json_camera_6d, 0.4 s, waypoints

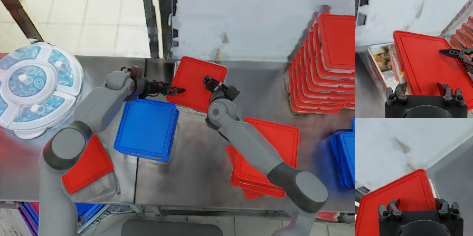R 156 -156 1298, 1 -47 88, 80 53 27, 73. L 4 -125 1284, 73 -6 68, 66 33 -68, 68. Camera 1261, 0 -41 -91
{"right": {"position": [0.156, -0.156, 1.298], "rotation": [0.596, -0.708, -0.379, 0.803, 0.530, 0.273], "gripper": 0.073}, "left": {"position": [0.004, -0.125, 1.284], "rotation": [0.183, -0.942, -0.281, 0.656, 0.330, -0.679], "gripper": 0.068}}

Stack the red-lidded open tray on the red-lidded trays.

{"right": {"position": [0.141, -0.161, 1.287], "rotation": [0.588, -0.717, -0.373, 0.808, 0.516, 0.284], "gripper": 0.056}, "left": {"position": [0.019, -0.126, 1.273], "rotation": [0.187, -0.941, -0.281, 0.647, 0.333, -0.686], "gripper": 0.051}}
